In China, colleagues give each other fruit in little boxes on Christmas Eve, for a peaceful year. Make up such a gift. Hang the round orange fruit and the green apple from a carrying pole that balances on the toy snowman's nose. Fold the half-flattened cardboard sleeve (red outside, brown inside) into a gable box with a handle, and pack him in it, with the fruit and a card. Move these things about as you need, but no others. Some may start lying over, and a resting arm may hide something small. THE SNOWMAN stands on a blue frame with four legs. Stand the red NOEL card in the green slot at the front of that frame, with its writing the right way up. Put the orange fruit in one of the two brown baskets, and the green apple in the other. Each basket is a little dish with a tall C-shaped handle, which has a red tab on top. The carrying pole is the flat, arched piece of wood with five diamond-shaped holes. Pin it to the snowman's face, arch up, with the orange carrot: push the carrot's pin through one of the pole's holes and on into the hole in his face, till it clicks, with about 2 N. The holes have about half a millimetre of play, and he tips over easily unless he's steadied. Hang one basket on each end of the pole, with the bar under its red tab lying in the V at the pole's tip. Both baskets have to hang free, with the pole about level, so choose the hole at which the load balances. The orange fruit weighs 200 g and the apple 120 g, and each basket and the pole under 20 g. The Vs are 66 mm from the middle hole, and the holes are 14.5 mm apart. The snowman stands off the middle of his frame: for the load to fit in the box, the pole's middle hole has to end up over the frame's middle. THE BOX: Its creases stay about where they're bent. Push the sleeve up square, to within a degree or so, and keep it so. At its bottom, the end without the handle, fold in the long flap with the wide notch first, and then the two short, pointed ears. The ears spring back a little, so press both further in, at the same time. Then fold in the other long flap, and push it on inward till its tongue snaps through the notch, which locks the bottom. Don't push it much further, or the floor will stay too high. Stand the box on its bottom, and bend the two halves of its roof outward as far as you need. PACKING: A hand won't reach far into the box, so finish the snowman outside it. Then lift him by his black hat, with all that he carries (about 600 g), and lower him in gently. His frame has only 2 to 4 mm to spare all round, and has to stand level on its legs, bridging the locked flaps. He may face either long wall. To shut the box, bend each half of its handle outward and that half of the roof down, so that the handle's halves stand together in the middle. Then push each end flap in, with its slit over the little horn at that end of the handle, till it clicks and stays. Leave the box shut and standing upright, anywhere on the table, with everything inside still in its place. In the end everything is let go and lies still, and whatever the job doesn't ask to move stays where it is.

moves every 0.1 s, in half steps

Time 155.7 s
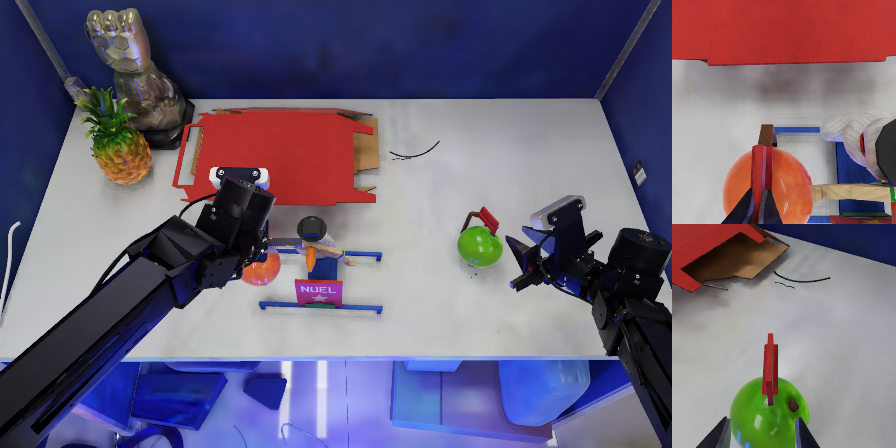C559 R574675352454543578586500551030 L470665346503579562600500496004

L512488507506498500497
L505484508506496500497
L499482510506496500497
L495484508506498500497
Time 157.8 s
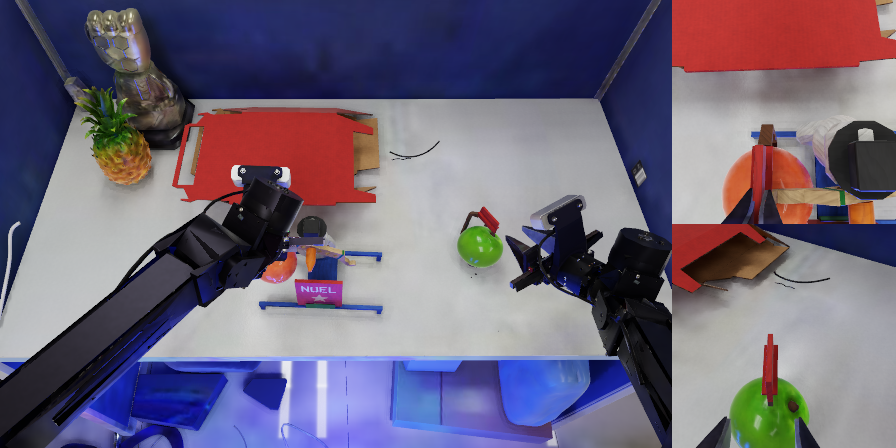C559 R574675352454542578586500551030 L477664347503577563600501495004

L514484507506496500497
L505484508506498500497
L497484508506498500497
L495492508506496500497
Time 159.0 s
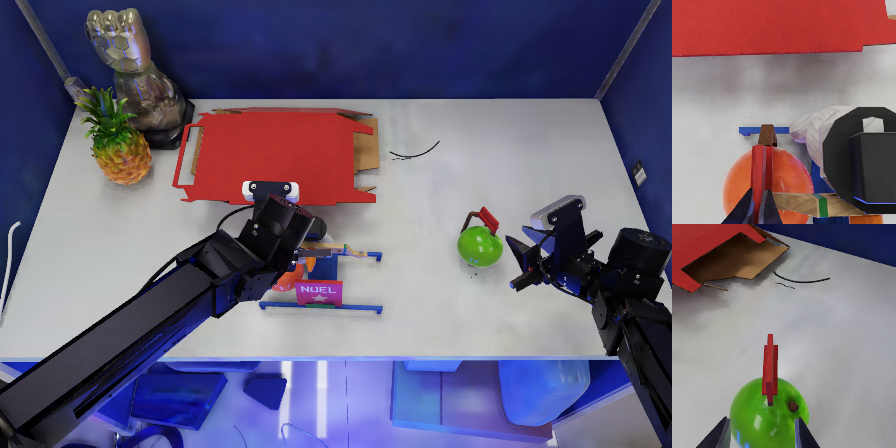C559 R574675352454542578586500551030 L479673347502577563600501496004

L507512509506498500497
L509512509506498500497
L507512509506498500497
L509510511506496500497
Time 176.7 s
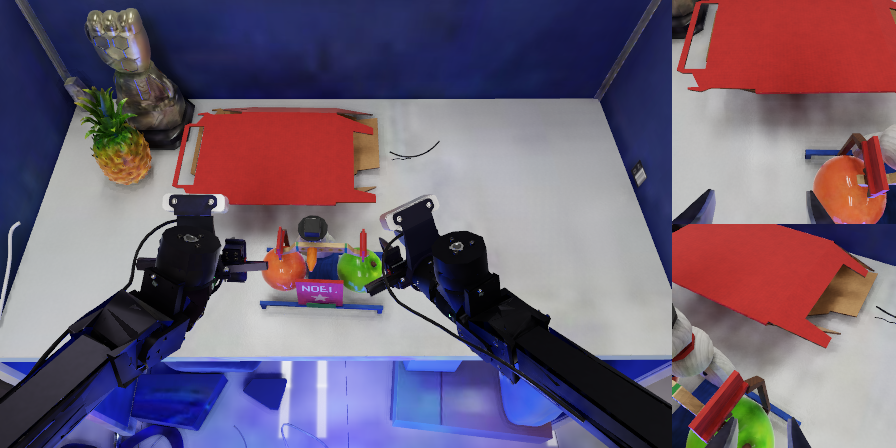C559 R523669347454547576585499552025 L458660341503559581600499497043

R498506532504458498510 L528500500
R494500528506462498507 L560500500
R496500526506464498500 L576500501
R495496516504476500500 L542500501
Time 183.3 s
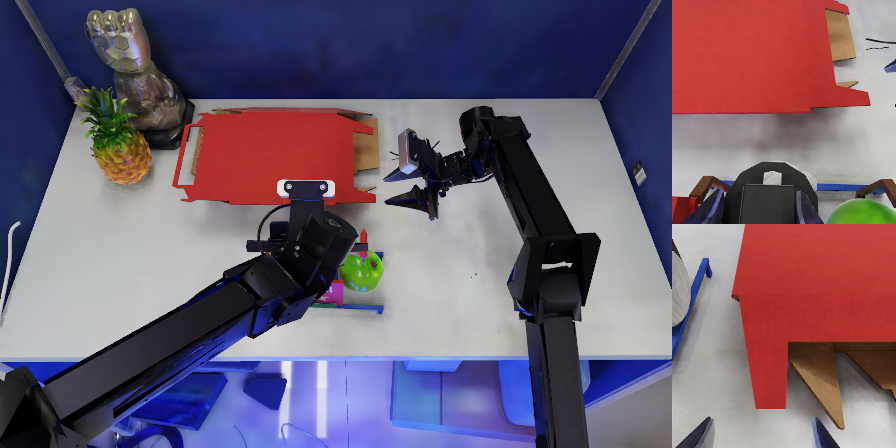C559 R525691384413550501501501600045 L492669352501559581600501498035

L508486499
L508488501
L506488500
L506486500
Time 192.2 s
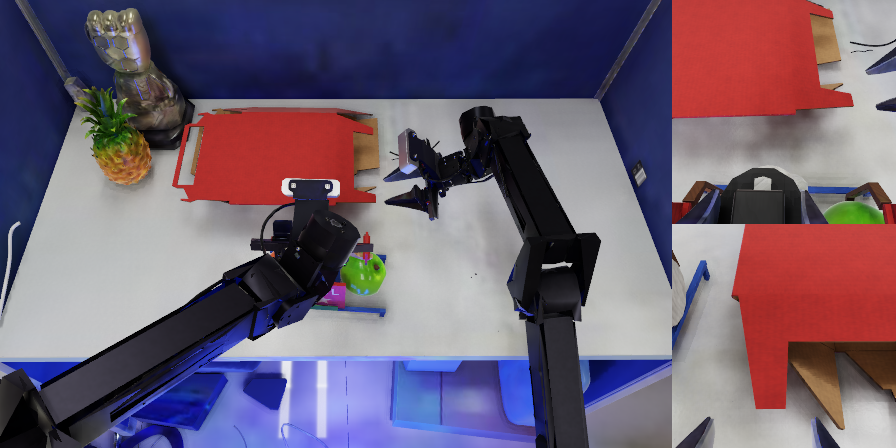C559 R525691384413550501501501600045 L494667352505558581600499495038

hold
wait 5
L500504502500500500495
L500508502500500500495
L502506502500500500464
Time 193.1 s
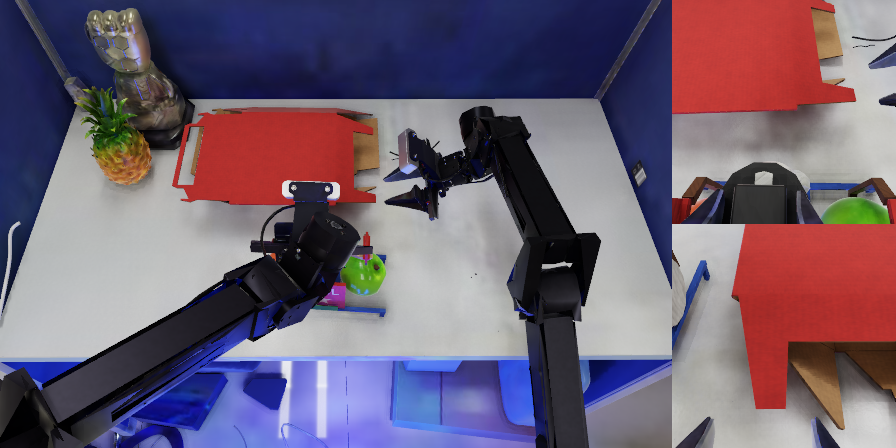C559 R525691384413550501501501600045 L494668351504559581600500495029

L504500502500500500466
L502500502500500500477
L500502502500500500477
L502500500500500500477
L502500500
hold
L500494502
L500488502
L500490500
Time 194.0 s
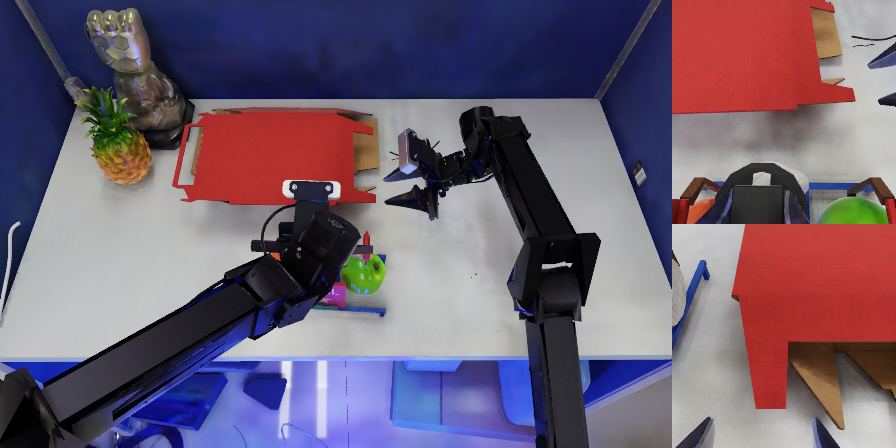C559 R525691384413550501501501600045 L494668351504560580600500495024

L500490500
L500490502
L500490502
L500490502
L500490502
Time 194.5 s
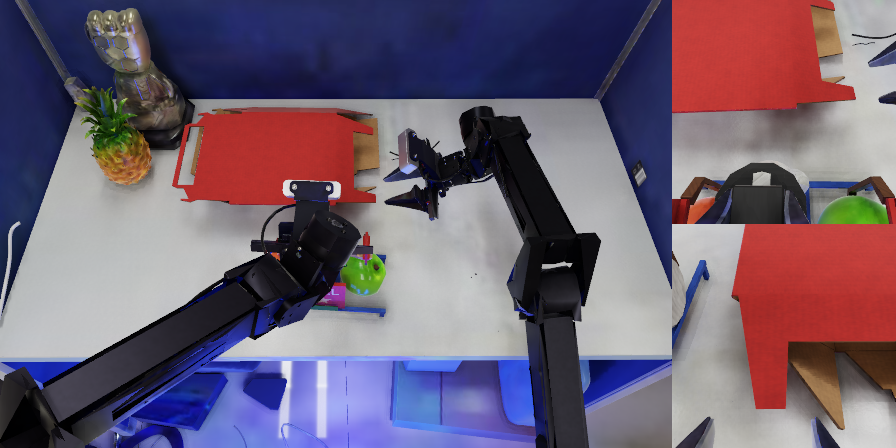C559 R525691384413550501501501600045 L494668351504560580600500495024

L500490502
L500490502
L500490504
L500490504
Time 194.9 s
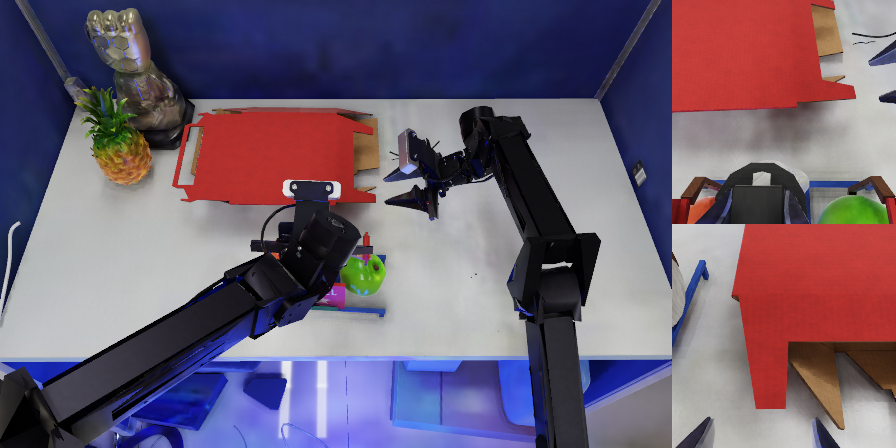C559 R525691384413550501501501600045 L494668351504560580600500495024

L500490504
L502490504
L502490502
L502490502
L500490504
L500490504
L500490504
L500492504
L500488504
L502484502
L502484502
L500484504
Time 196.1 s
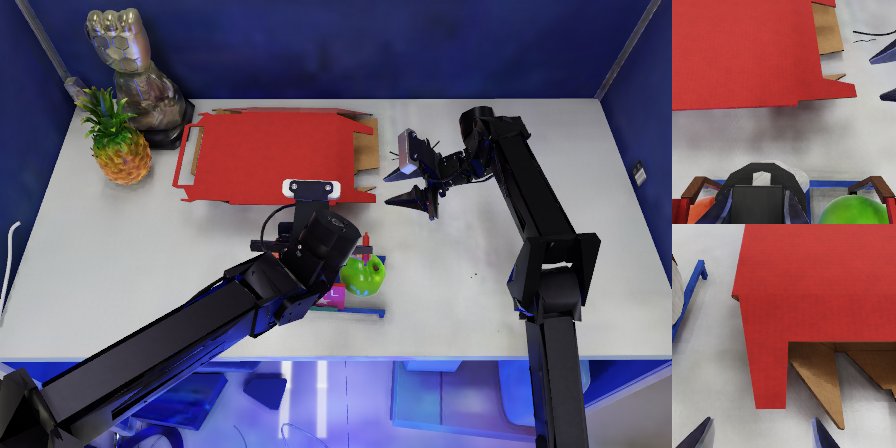C559 R525691384413550501501501600045 L494668351504561579600500495024

L502484504
L502484506
L502484506
L502486506506500498490
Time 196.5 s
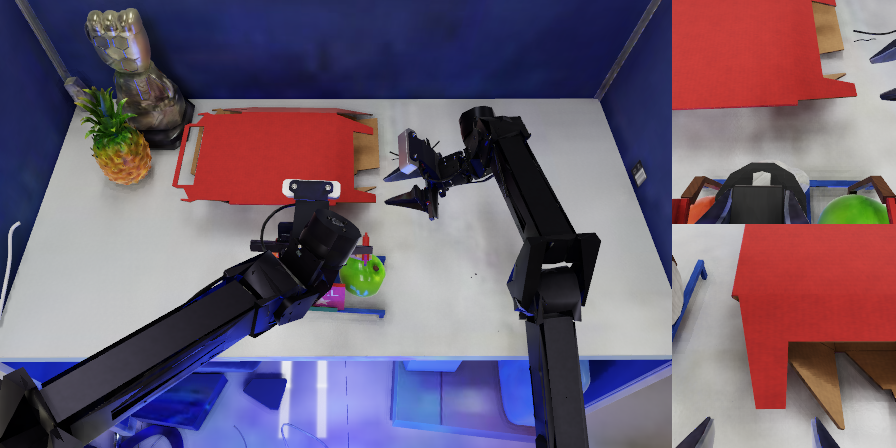C559 R525691384413550501501501600045 L494668351504561579600500495024

L502484506506500498490
L502484506506500498490
L502484506506500498490
L502484506506500498490
L502484506506500498490
L502486506506498498490
L500486504506498498490
L500486504504498498490
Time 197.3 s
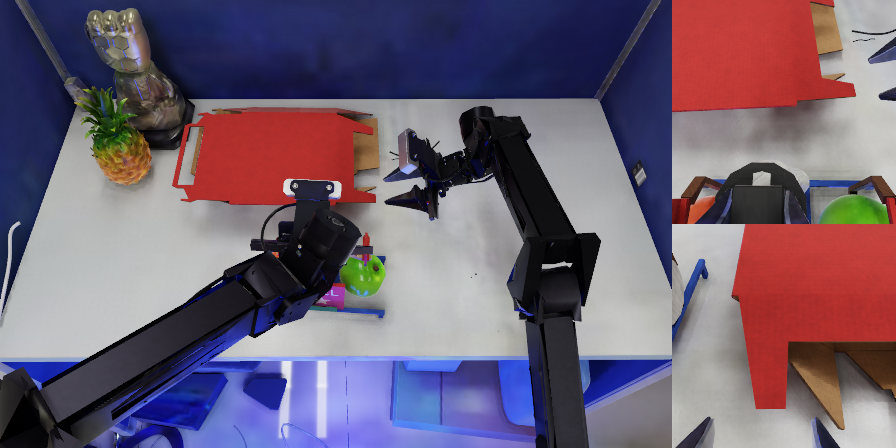C559 R525691384413550501501501600045 L494668351504561579600501494024

L500488504504498496490
L500488504504498496490
L500488504504498496490
L500488504504498496490
L500488504504498496490
L500488504
L500488504
L500488504
L500488504
L502488504
L502486504
L500486504
L500486504
L502486504
L502486504
L500484504
L500486504
L502486504
L502486504
L500486504
L500486504
L502486504
L502486504
L502486504
L500486504
L500486504
L500488502
L502488502
L500488504
L500488504
L500488504
L500488504
L500490502
L500488502
L500488504
L500490504
R482510501 L500478502
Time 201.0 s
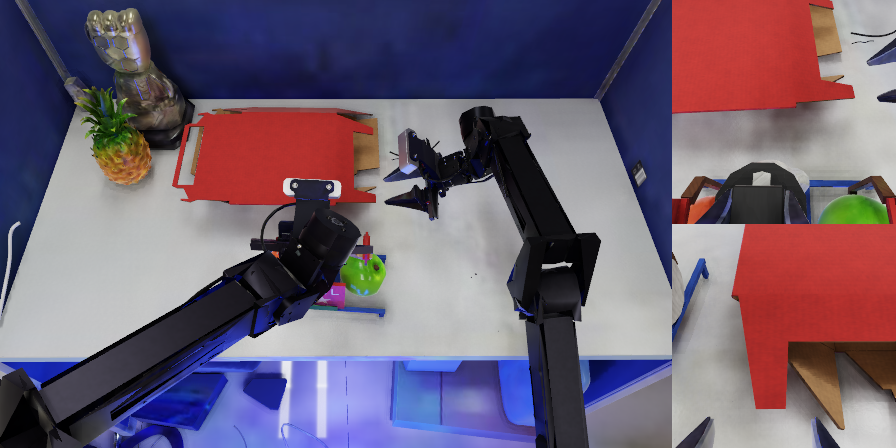C559 R525691384413550501501501600045 L494667351505561579600501494024

R464520502 L500466502
R454520501 L498458504
R458512503 L496458502
R470508506 L466472498502494500490
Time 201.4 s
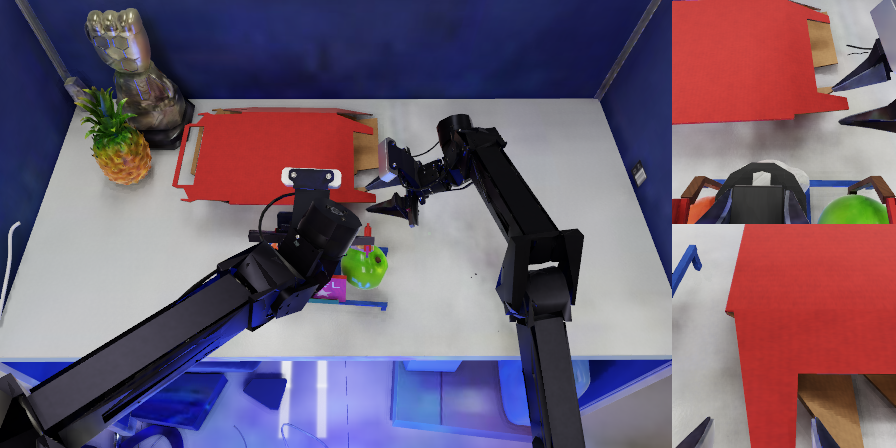C559 R516696383413549499500502600045 L494661351505560580600500494024

R478508506 L436486496502490500490
R488504505 L438494498500490502490
R496498506504502498460 L438498500500492502490
R500494504504502498460 L432500497500492500490
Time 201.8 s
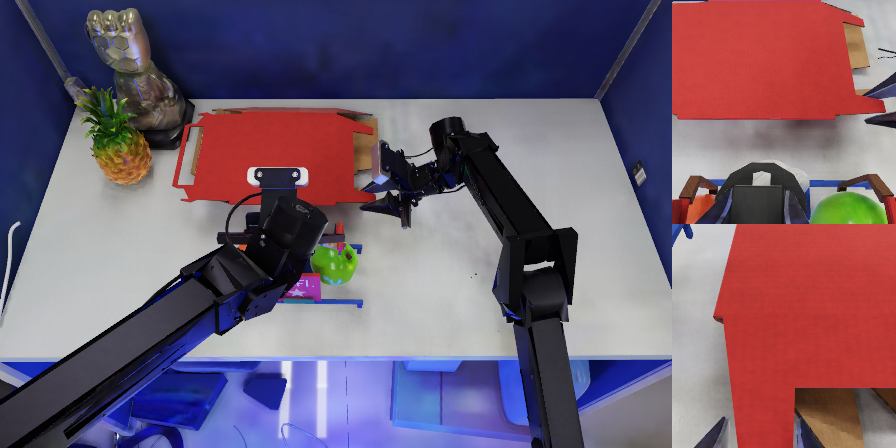C559 R514698383413549500501502600031 L483660350500560580600500499024

R502494504504502498469 L436498498502494498490
R502494504504500498476 L438496500502494498490
R502494504504500498476 L436496500502494498490
R500494504502500498476 L438496500502494498490
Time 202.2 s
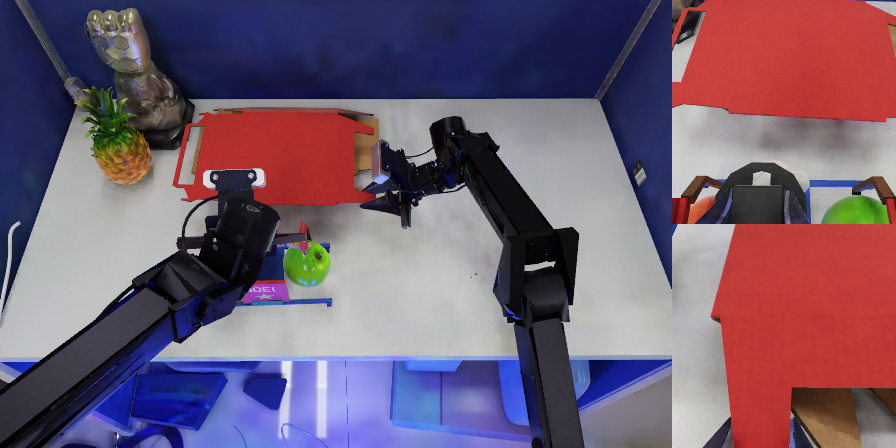C559 R514697383413549500501501600025 L467660349495560580600501505024

R500494504 L436498500502494500490
R500496502 L436500500502494498490
L440498500502494498490
L440498500502494498490
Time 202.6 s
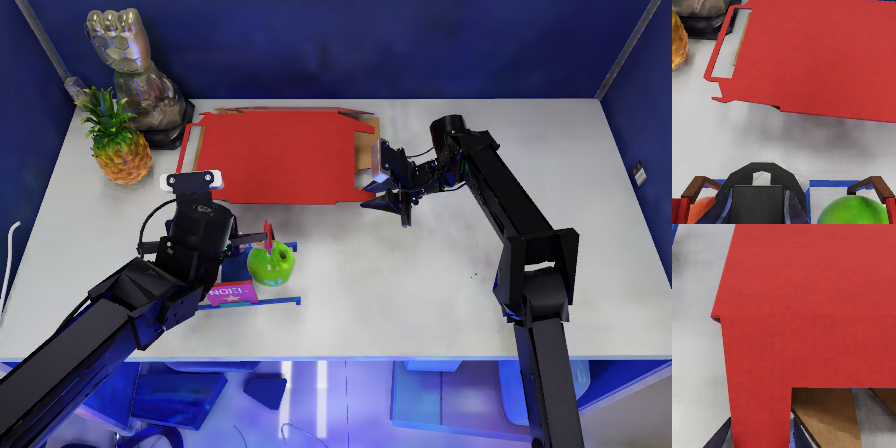C559 R514697383413550500501501600025 L454660348491560579599501511024

L438498500502494498490
L440498500502494498490
R499498492502506500490 L440498502502494498490
R497498480502510500490 L436498502502496498490
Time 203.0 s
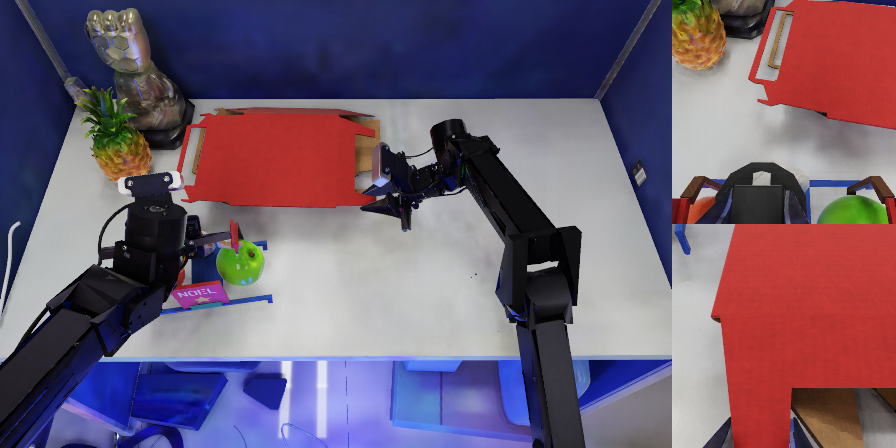C559 R514698381413550502502501600025 L440660348486560579599501517024

R495492482502512500490 L442500502502496498490
R495490484502514500490 L442498500502496498490
R497492482502514500490 L438498502502496498490
R499490486502514500490 L442498502502496498490
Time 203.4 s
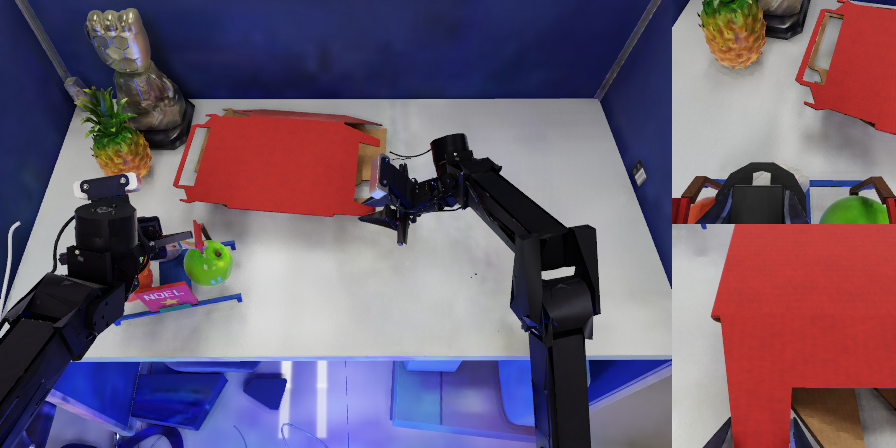C559 R514698376414550508510501600025 L427660346482561577597501522024

R494490478504518500490 L442498502502496498490
R490492467504524500490 L440498502502498498490
R490490471502524500490 L444498504502498498490
R488490475504526500490 L442496504504498498490
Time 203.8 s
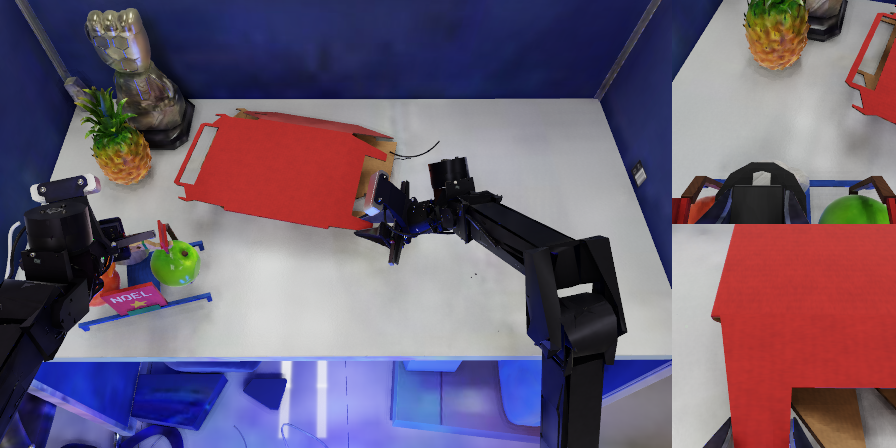C559 R512698369415550517520501598025 L415661346478561576596501527024

R486490471504528500490 L440496504504498498490
R488490477504526500490 L444496504504498498490
R485490479504528502490 L443496506504498498490
R486490477504530502490 L439496506504498498490
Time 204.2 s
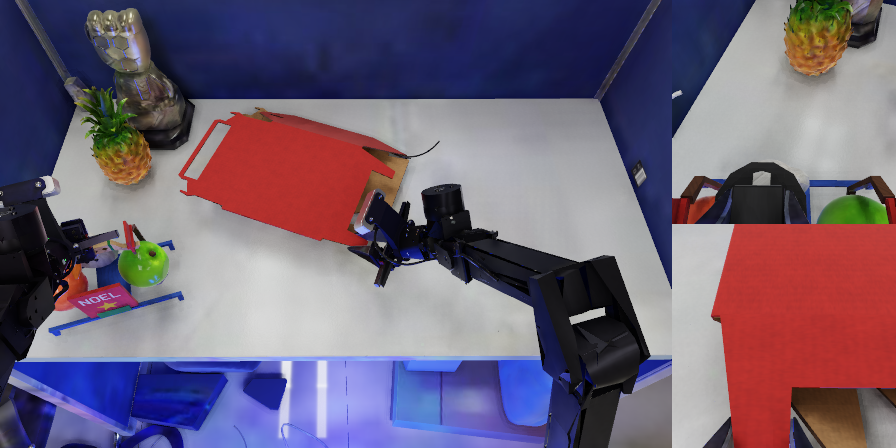C559 R509698360419551530536501593025 L400661344474561574595501533024

R485488483504528500490 L443496508504498498490
R483488487504528500490 L443494510504498498490
R483490487504532502490 L439490512506498498490
R485490491504530502490 L441488512506500498490
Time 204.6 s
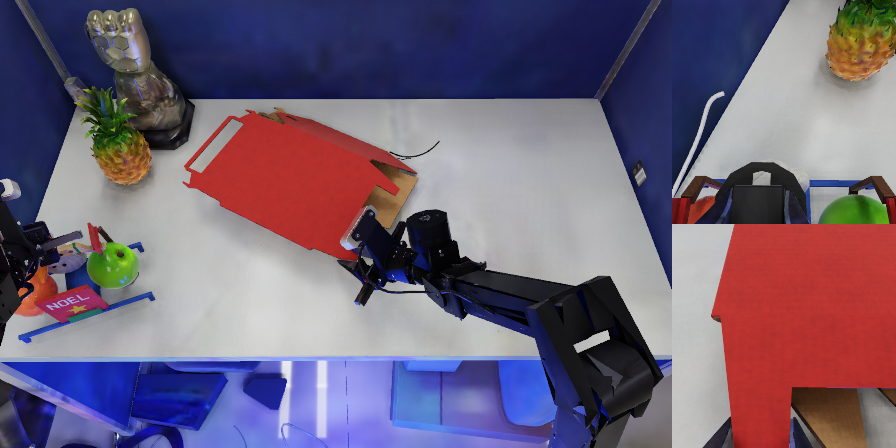C559 R505698354425551542549501587025 L387662343469562572592502538024

R481488491504534502490 L471490514506504498490
R477490486504540500490 L499490516506506498490
R471488490504544502490 L511490517506508496490
R472488494504544502490 L511490515506508496490
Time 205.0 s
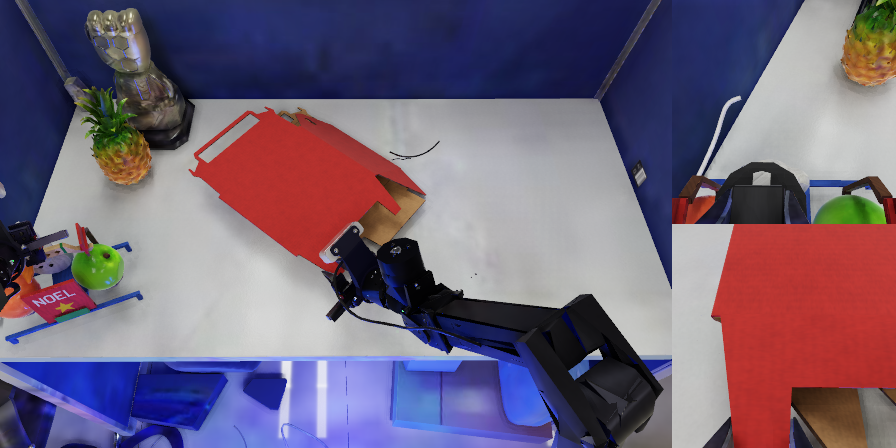C559 R498698348435552556565501576025 L384662343468562572592502539024

R474488502504546502490 L511492515506508496490
R474488504504546502490 L507492515506506498490
R471490512506546502490 L505492512506504498490
R473492516504546502490 L505492512506504498490
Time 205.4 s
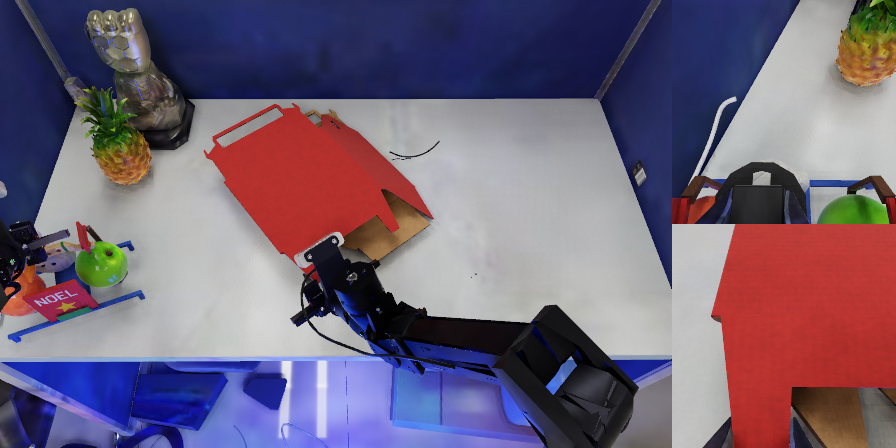C559 R491697346449551569581501559025 L384661343469562572592501538024

R475494520504546500490 L505492512504504498490
R474494522502546500490 L505492512504504498490
R476496526502548500490 L507492513504506498490
R478496529504548500490 L507492513504506498490
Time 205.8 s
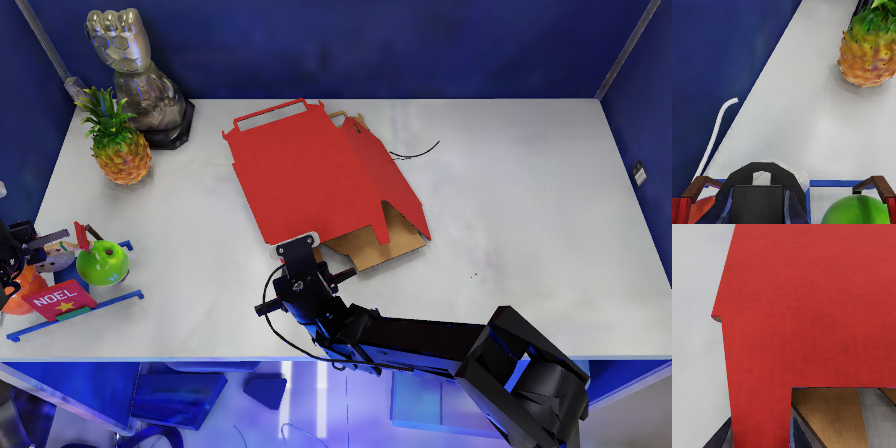C559 R483697348464552578591501541025 L384661343469562572592502538024

R482498533504546498490 L507494513504504496490
R486496533504540498490 L505494512504504496490
R494496528502534498490 L505494512504504496490
R500496524504528498490 L505494512504504498490
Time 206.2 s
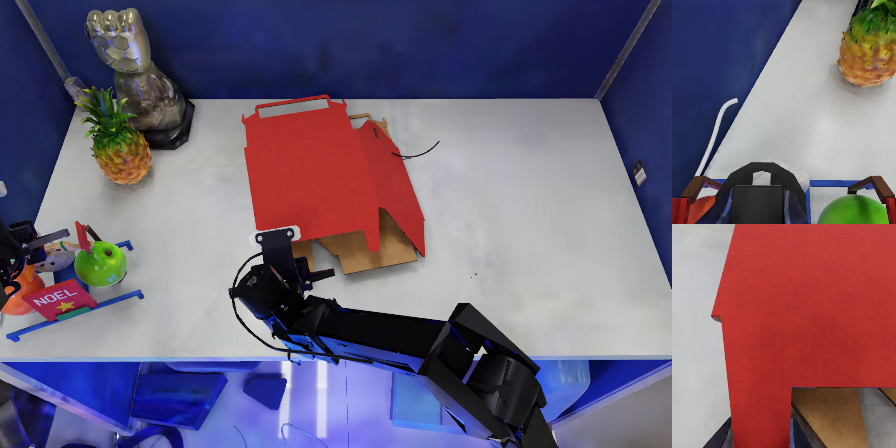C559 R477697353482552584598501520025 L384661343469562572592502538024

R503498522504524498490 L505494510504504498490
R505496520504520496490 L507494511504504496490
R505494518504518496490 L507494513504504496490
R505494516504518496490 L507494513504506496490
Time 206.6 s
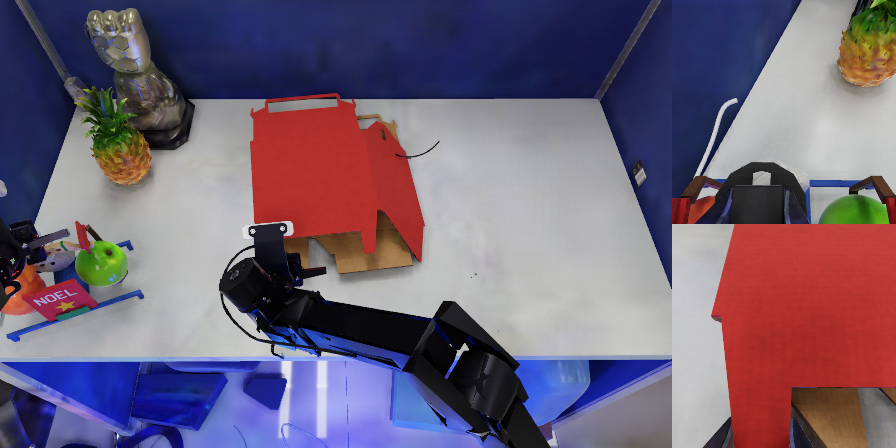C559 R474697356489552584599501513025 L384661343469562572592502538024

R505496516506518498490 L505494510504506496490
R505496516506518496490 L505494510504504498490
R507494513506516496490 L507494511504504498490
R511492509504512496490 L507494513504504498490
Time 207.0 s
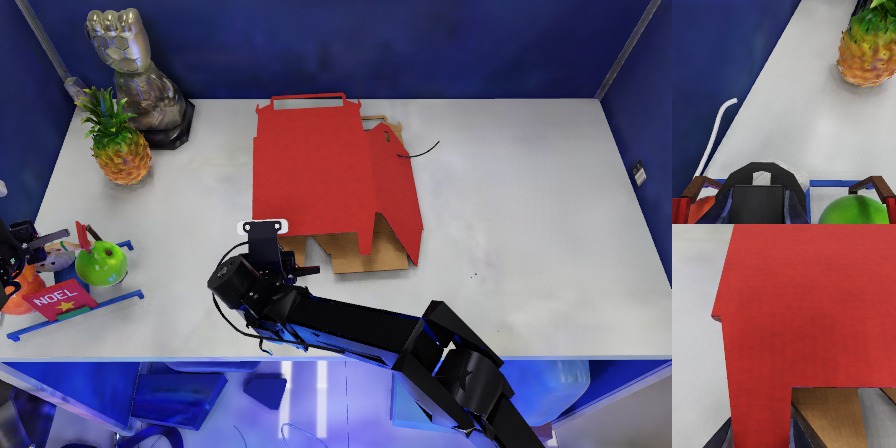C559 R473698357493552585600501508025 L384661343469562572592502538024

R514492507506510496490 L505494510504504496490
R514494507506508496526 L505494510504504496490
R514494507506508498526 L505494510504504496490
R514494507506508498521 L505494510504504496490
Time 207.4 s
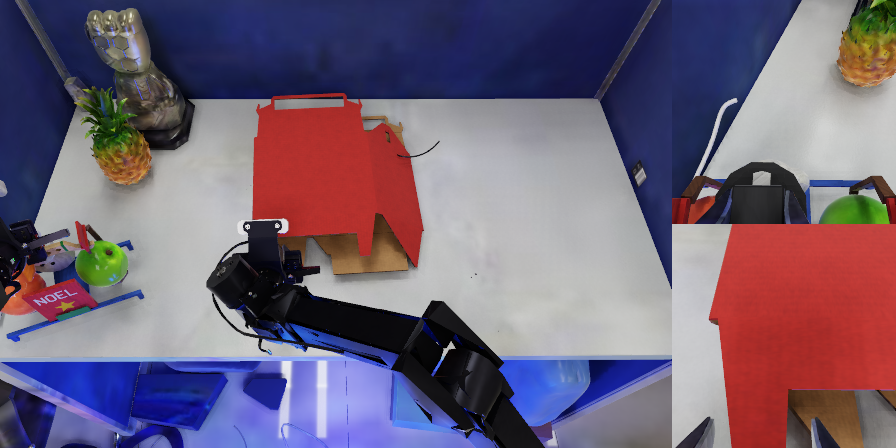C559 R473698357494552585600500507047 L384661343469562572592502538024

R512494507504508498500 L505494510504504498490
R510492507506508498500 L505494510504504498490
R510494507506506498500 L505494510504504496490
R510494507504506498500 L505494510504504496490
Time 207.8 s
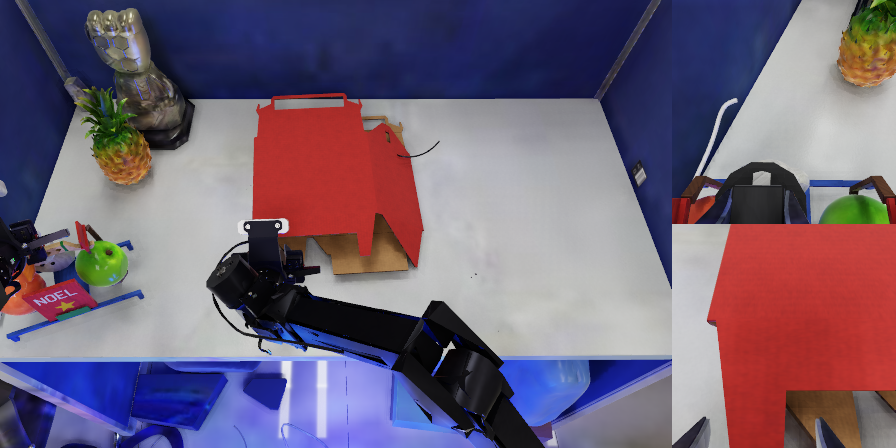C559 R473697358494552585600500507049 L384661343469562572592502538024

R510496505504506498500 L505494510504504496490
R510496505504506498500 L505494510504504498490
R510494507504506500500 L505494510504504498490
R510494505504506498500 L505494510504504498490
R508496505504506498500 L505494510504504498490
R508496505504506498500 L505494510504504498490
R508494505504506498500 L505494510504504498490
R508494505504506498500 L505494510504504496490
R508494505504506498500 L503494508
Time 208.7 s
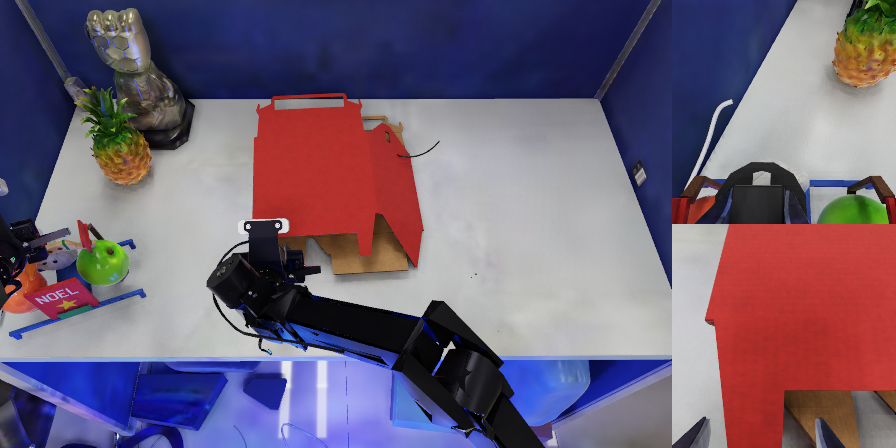C559 R474697358495552585600500507049 L385661344471561573593501537024

R508494505506506500500 L502494506
R508494507506506500500 L500496504
R508494505504506500500 L500496504
R508494505504506498500 L500496504
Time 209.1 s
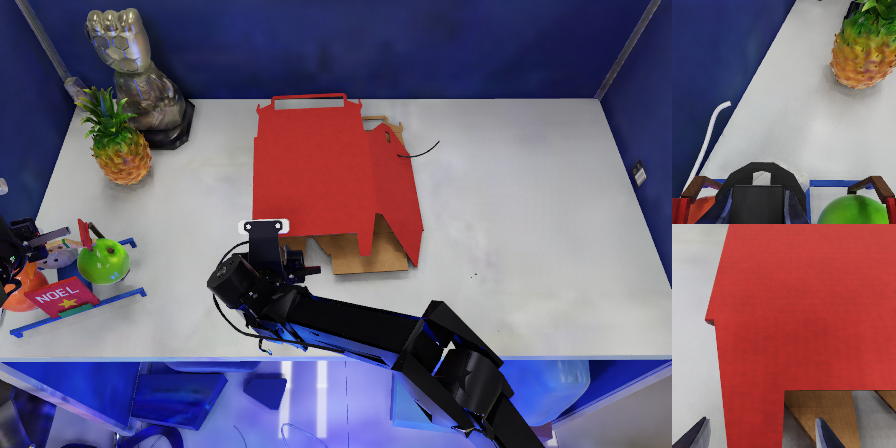C559 R474698358494552585600500507049 L385661344471561573593500536024

R508494505504506498500
R508494507504506498500
R508494505504506498500
R508494505504506498500
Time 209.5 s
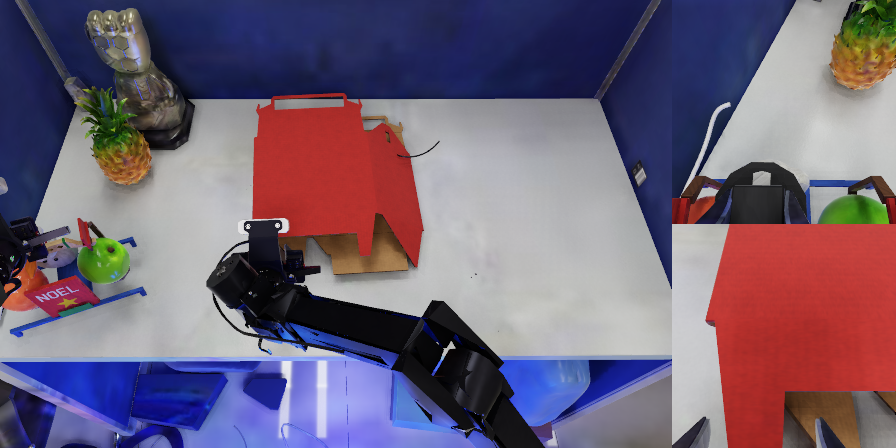C559 R474697358494552585600500507049 L385661345471561574593500536024

R508496505504506498500
R508496505504506500500
R508494505506506500500
R508494505506506500500
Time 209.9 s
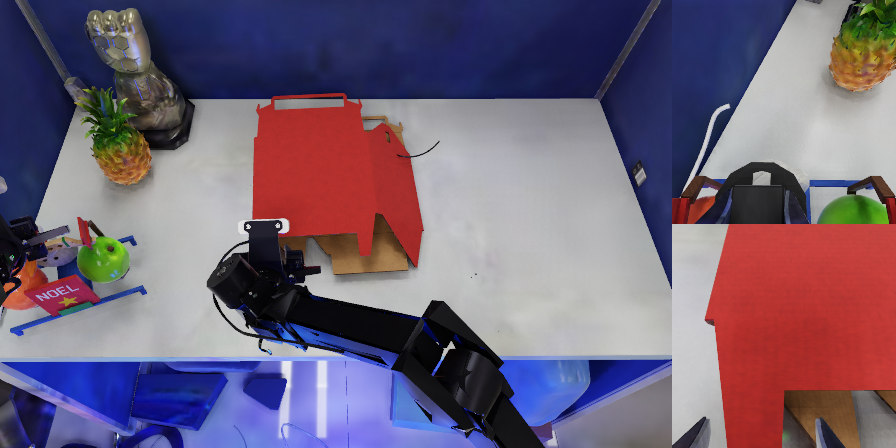C559 R474698358494552585600500506049 L385660345471561574593500536024

R508494505504506498500
R508494507504506498500
R508494505504506498500
R508494505504506498500
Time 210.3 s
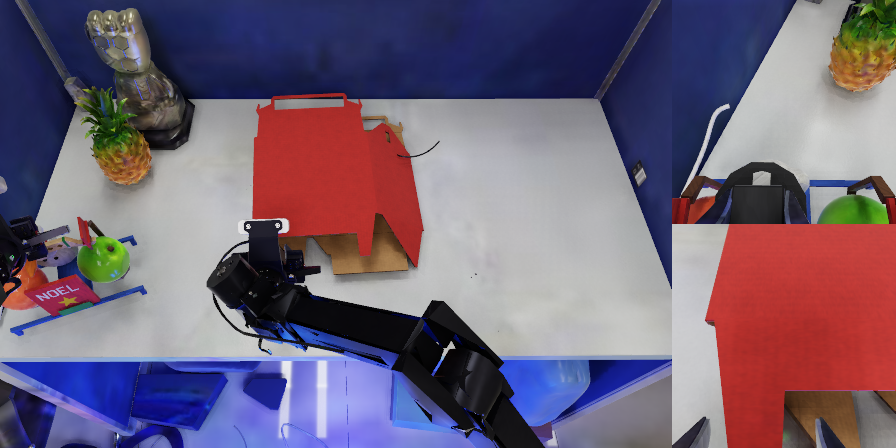C559 R474697358494552585600500506049 L385660345471561574593500536024

R508494505504506498500
R508494505504506500500 L500514500
R508494505506506500500 L500524500
R508494505506506500500 L502524498
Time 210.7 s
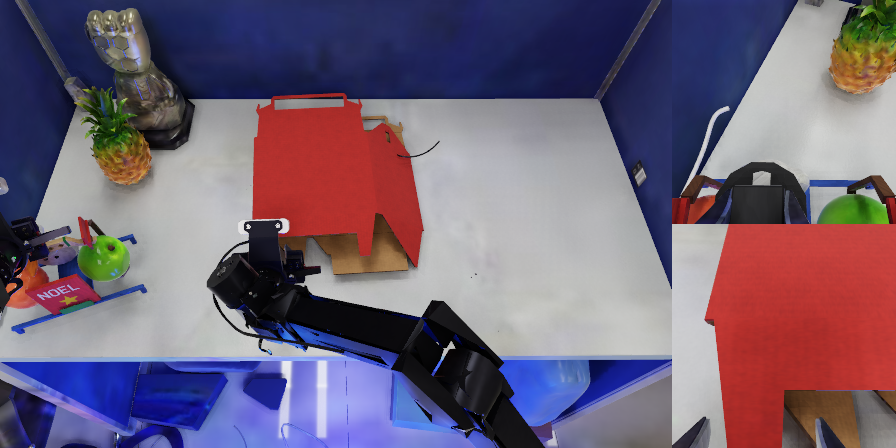C559 R474698358494552585600500506049 L385662345471560575593500536024

R508494507504506498500 L502528496498498500490
R508494507504506498500 L502526496
R508494505504506498500 L500522496
R510496505504506498500 L500520498
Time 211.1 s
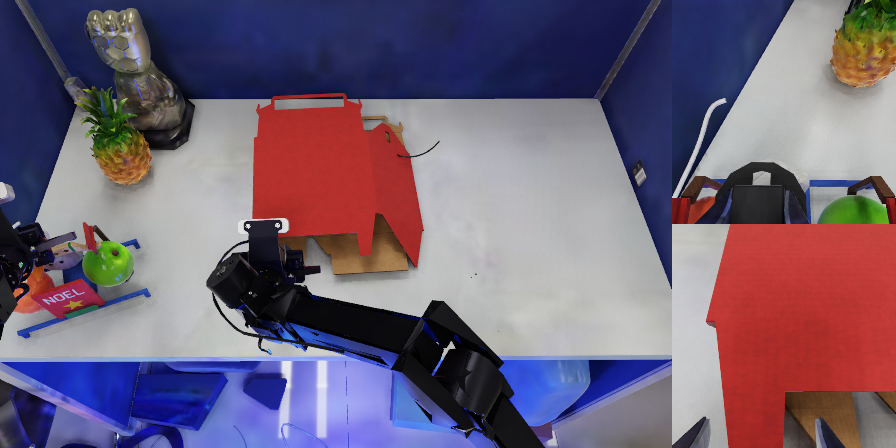C559 R474697358494552585600500506049 L385665345471560575593500537024

R510496505504506498500 L500522498
R510496505504506498500 L500520498
R510496505504506498500 L500520496
R508496505504506498500 L500520496
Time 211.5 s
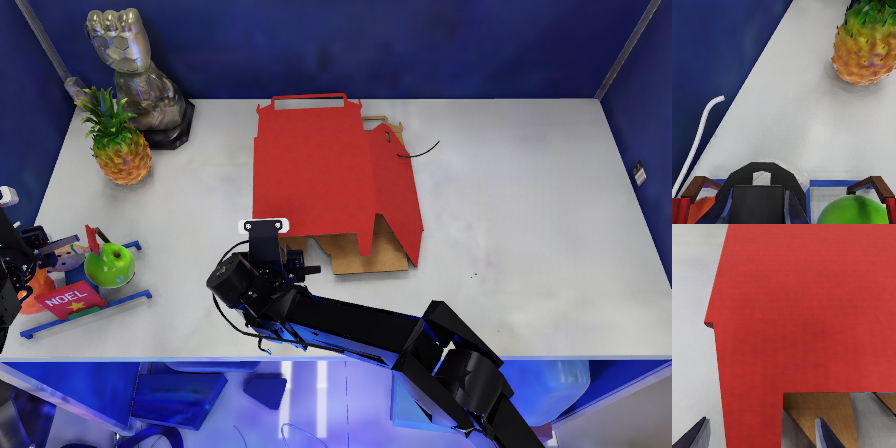C559 R474697358495552586600500506049 L385667345471560575593500537024

R506496504504504500500 L500518496
R504498502 L500514496
R504498502 L500514496
R504498502 L500514496
